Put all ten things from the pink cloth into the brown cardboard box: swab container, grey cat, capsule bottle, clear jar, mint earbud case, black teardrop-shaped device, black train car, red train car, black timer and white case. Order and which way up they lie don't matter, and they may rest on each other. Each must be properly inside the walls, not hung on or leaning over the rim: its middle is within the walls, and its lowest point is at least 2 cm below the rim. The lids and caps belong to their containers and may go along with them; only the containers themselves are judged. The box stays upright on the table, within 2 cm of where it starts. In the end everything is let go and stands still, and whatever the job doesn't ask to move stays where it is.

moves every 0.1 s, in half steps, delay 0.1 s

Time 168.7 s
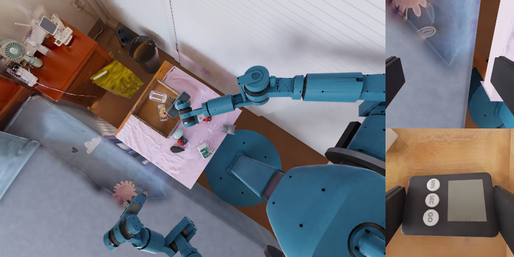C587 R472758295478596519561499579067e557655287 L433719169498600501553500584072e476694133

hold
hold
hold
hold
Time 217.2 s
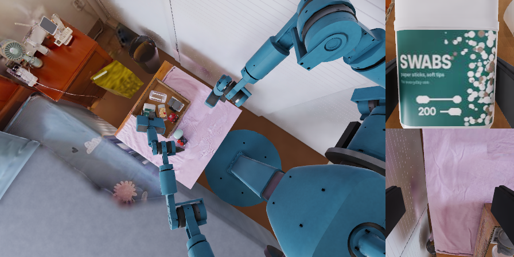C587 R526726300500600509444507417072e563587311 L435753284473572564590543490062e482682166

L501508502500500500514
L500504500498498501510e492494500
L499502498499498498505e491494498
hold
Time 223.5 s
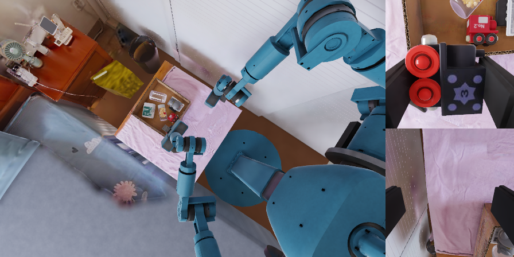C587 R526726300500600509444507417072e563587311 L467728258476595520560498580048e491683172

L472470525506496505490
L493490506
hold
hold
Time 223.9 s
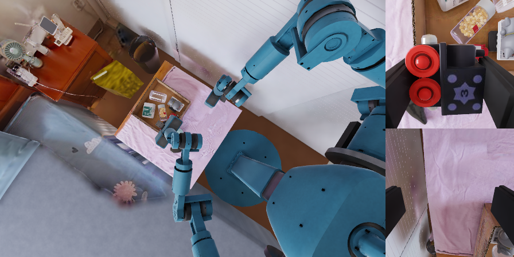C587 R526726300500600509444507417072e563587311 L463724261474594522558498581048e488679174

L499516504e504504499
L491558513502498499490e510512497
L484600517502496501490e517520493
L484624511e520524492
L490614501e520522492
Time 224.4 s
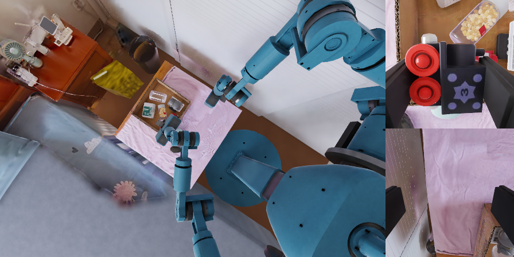C587 R526726300500600509444507417072e563587311 L460743264473594523557496582048e490682173

L495578497500500500490e515516493
L499530498e505508494
L499506498
hold
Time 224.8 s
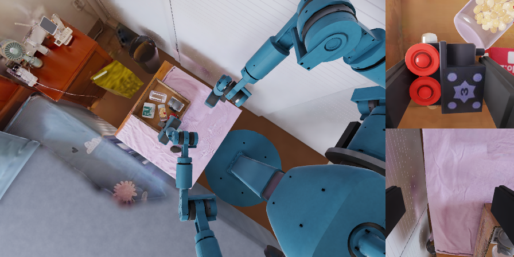C587 R526726300500600509444507417072e563587311 L460753264473594523557496582048e493684172

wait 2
L500508500
L500514500501498502490
L501516498
L501518498
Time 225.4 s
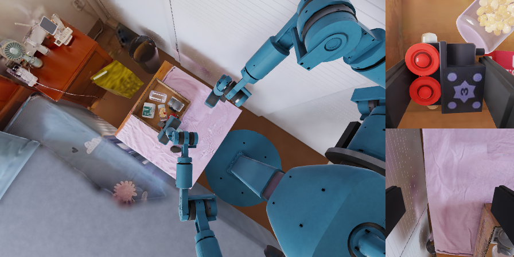C587 R526726300500600509444507417072e563587311 L459755264472593523556496583048e493684172

L500510500500500500514
L500502500500500500509
hold
hold
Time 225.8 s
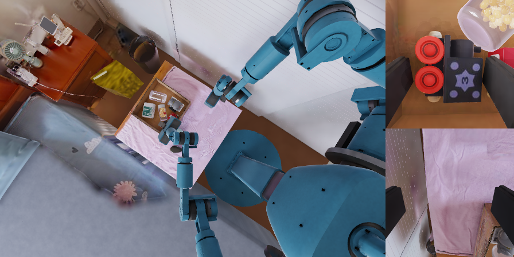C587 R526726300500600509444507417072e563587311 L459756264472593523556497583058e493685172

hold
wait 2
L507478494
L513454488
L521434485e481502487
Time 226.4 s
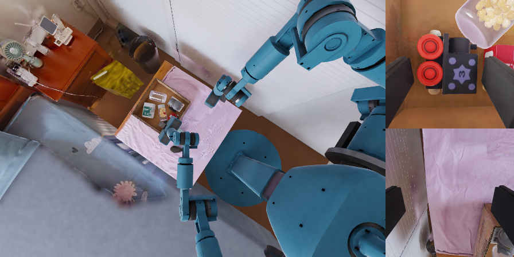C587 R526726300500600509444507417072e563587311 L461751263472593523556496583057e493685171

L526422482e480498489
L524418482498504501515
L526418484498506501515
L524426489501504502505
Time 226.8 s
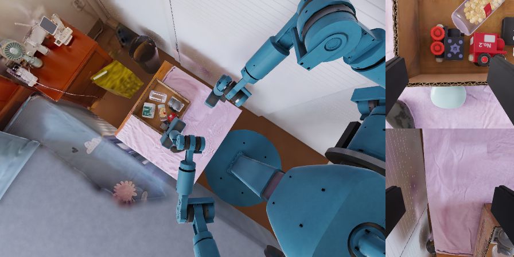C587 R526726300500600509444507417072e563587311 L467734259472593522557497582071e490685170

L524434489
L513464494
L502490499
hold
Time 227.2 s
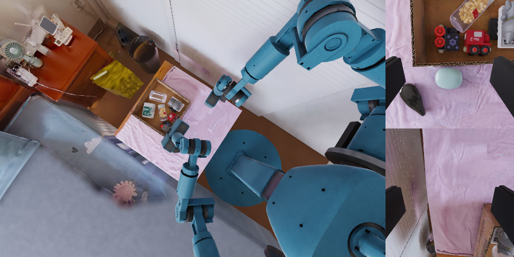C587 R526726300500600509444507417072e563587311 L469725257472593523558498581071e491685170

hold
L511534495498502499500e514518492
L535606477496506499500e550560466
L559654459494510500500e578588445
L557624462494508500500e567568453
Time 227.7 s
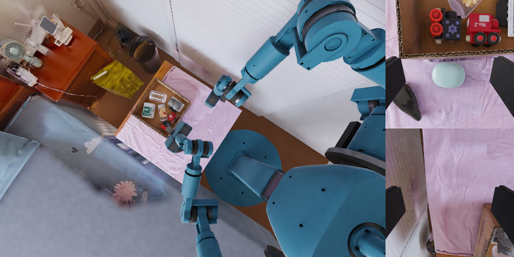C587 R526726300500600509444507417072e563587311 L476743253473594522561499579071e497691167

L531556478e533530478
L508512493
hold
hold
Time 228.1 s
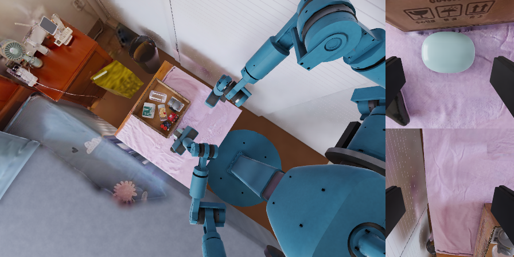C587 R526726300500600509444507417072e563587311 L480751250473594521562501578071e503698162

hold
L495512504501502498500
L492522507
L489524505500502500500
L492524507
L493524504500502500500
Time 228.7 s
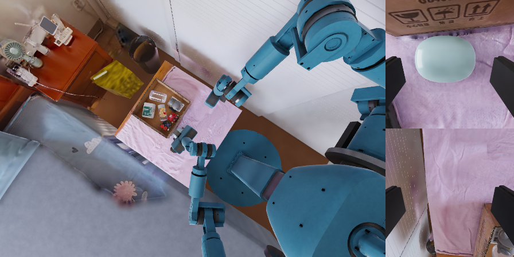C587 R526726300500600509444507417072e563587311 L478756252474594522564500577071e503698162

L493524504
L493522504
L493520504
L497512503500500500476
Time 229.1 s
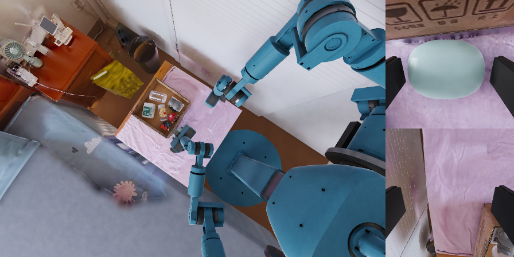C587 R526726300500600509444507417072e563587311 L476761253474594522564500576071e502698162

L500502500500500500476
L500500500500500500488
L500500500500500500488
L500500500500500500488
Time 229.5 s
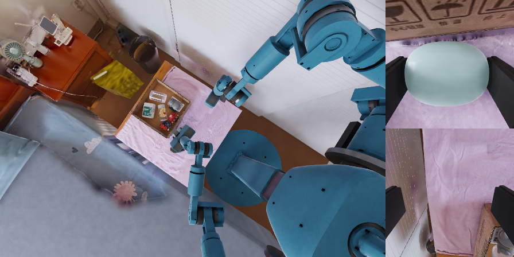C587 R526726300500600509444507417072e563587311 L476761253474594522564500576060e502698162

L507474494
L513448488
L519428486
L524416482
L499420502500498500490
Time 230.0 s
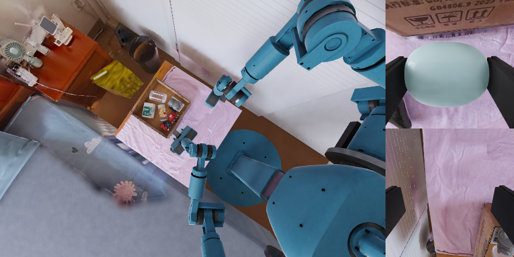C587 R526726300500600509444507417072e563587311 L480747249474594522564500577060e501696163

L472424525501494498490
L451430544504492499490
L438442552504492499490
L443448548501492498490e448430541
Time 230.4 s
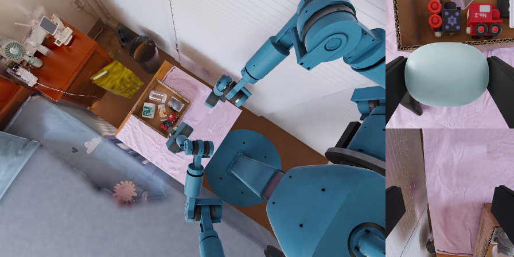C587 R526726300500600509444507417072e563587311 L472734256474594522561499579060e498690169

L450454542502494499490e445430533
L470470524
L489492505
hold
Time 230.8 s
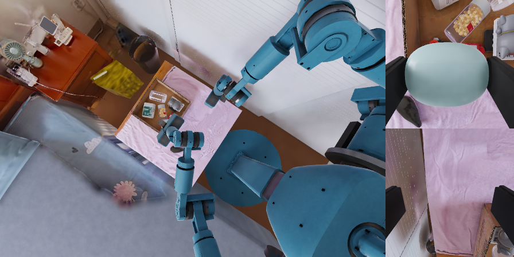C587 R526726300500600509444507417072e563587311 L465726263474594522559497581060e490679175

hold
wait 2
L497524505e504502501
L488578516500498500490e510508499
L484618515e516514497
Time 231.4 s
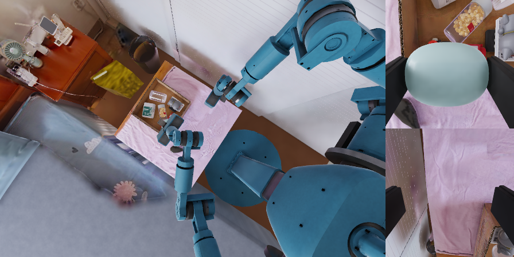C587 R526726300500600509444507417072e563587311 L464731264474594523558497581060e491680175

L489598503e514512498
L497542497e506506498
L499508498
hold
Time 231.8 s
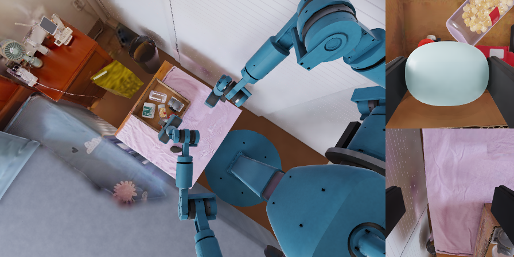C587 R526726300500600509444507417072e563587311 L461747265474594521558497582060e493682175

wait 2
L500508500500496500490
L500516500
L502518499
L499516498
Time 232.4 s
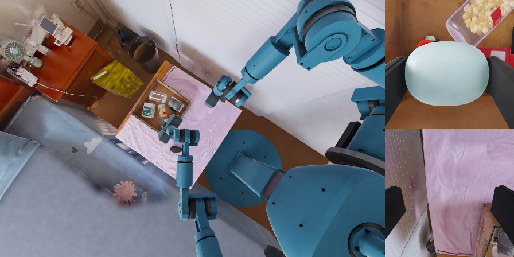C587 R526726300500600509444507417072e563587311 L461749265473594521556497583060e493682175

L500510500500500500514e489496497
L500504500500500500510e489494497
hold
hold
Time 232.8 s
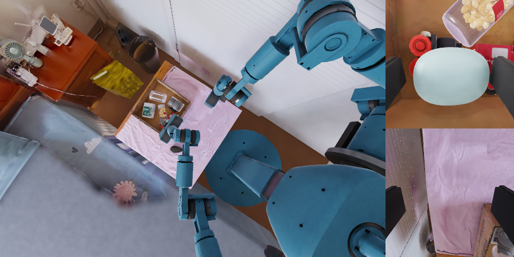C587 R526726300500600509444507417072e563587311 L462750266474594522556497583070e492682175

hold
hold
L508472493
L515446487
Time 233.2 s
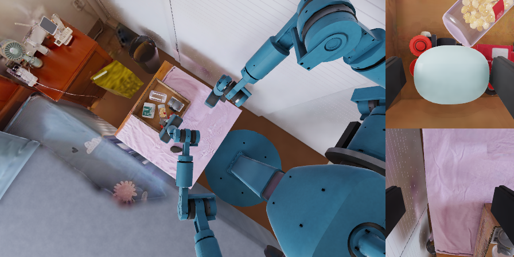C587 R526726300500600509444507417072e563587311 L462748265474594522556497583070e492682174

L519430480499496498500
L522420470498494494500
L517434459498486488487
L510452449497476484487
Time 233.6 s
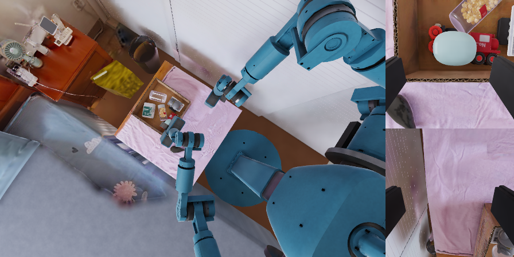C587 R526726300500600509444507417072e563587311 L467733258477595518551496586063e490682173

L508464450495476485495e475492487
L508470456497478484500e469490486
L499482475498488492500
L499494496
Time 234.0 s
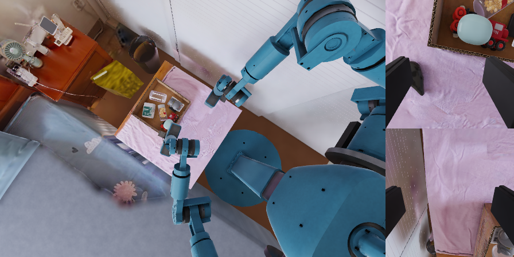C587 R526726300500600509444507417072e563587311 L468727249484598513537494593059e487681170

hold
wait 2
L502534479496490495500e502516485
L507604427489464478500e507546454
L516650385483446470500e511564432
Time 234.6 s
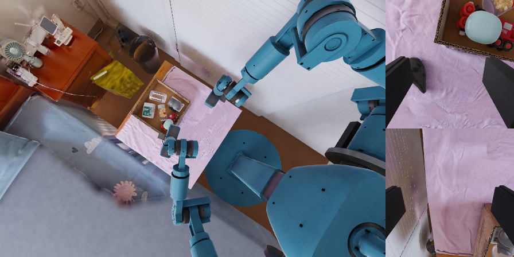C587 R526726300500600509444507417072e563587311 L469736242490599508524495597058e487684167

L516620401482458476500e512552442
L509552453491484490500e507522475
L503510491
hold
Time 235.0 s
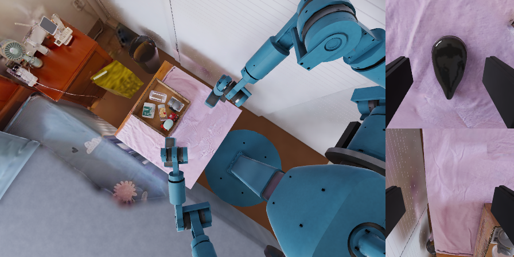C587 R526726300500600509444507417072e563587311 L470752229500600499505501600058e488692159

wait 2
L502510501
L504522501
L506526498
L506526498500502500500e486500489
